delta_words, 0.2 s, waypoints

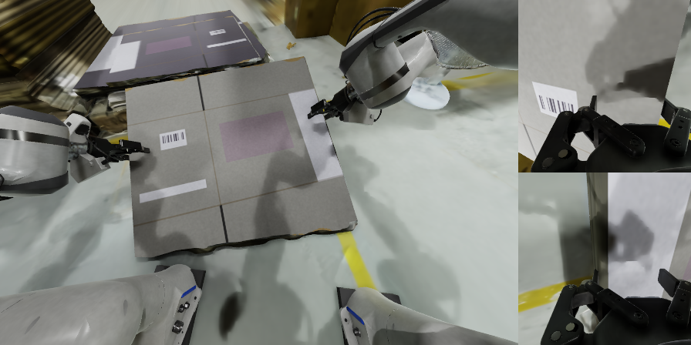R 227 441 523, -46 83 32, -88 -38 -27, 88. L -500 454 359, 29 85 44, -92 37 -11, 88. Camera 605, -4 86 50, 100 5 0

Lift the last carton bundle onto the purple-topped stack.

R left 51 up 56 near 6 tipaway 5 ccw 3 tipleft 3 L right 3 up 64 away 9 tipaway 8 cw 4 close 1
